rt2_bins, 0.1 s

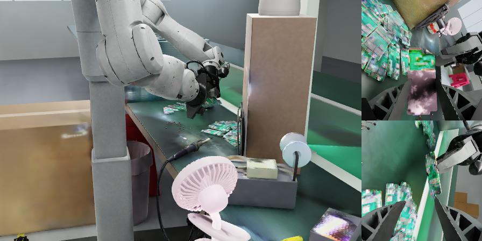R 313 47 98, 58 66 -49, 39 30 87, 47. L 339 127 92, -28 -86 -42, -59 -19 78, 38. Camera -35 -1157 450, 20 93 -31, 98 -21 0

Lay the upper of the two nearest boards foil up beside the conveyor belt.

0 128 130 127 125 132 127 109 131 130 127 131 121 124 172
